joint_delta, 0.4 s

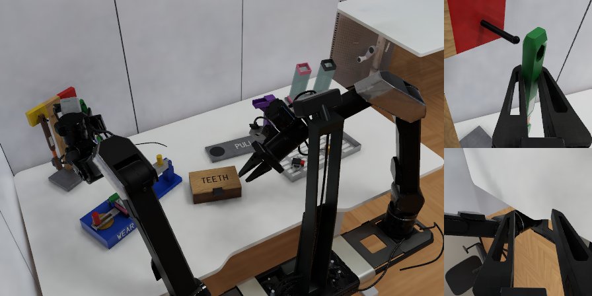R joints 57 102 -66 3 19 72, 198 63 130, 12 78 -61, -6 -61 -79, 33. L joints 14 119 -74 -48 -35 -9, 552 364 216, 93 -36 -1, -35 -93 13, 15. Camera -504 504 922, 68 -36 -65, -48 -88 -1

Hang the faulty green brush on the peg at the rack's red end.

R500500500500500500501 L504513472517494500485
